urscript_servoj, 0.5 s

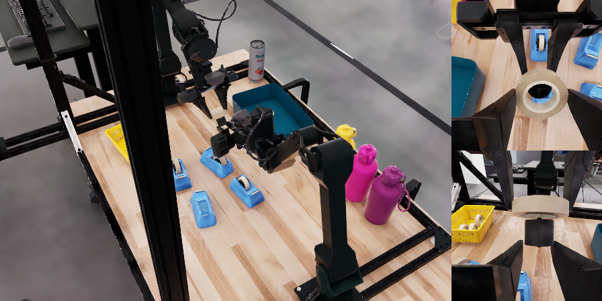R joints -4 111 53 44 -14 -4, 8 66 150, -15 96 -25, 99 16 1, 25. L joints -2 79 62 -37 -7 -8, 3 98 188, 9 -57 -81, -99 -15 0, 50. Camera -449 -754 981, 35 62 -70, 87 -49 0
servoj([-0.0783, 1.9402, 0.9251, 0.7597, -0.2461, -0.0637]) # right
rq_move(175) # right
servoj([-0.0404, 1.3833, 1.0802, -0.6453, -0.1216, -0.1472]) # left
rq_move(95) # left

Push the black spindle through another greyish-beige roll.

rq_move(210) # right
servoj([-0.0365, 1.4013, 1.0848, -0.6333, -0.1173, -0.1400]) # left
rq_move(133) # left
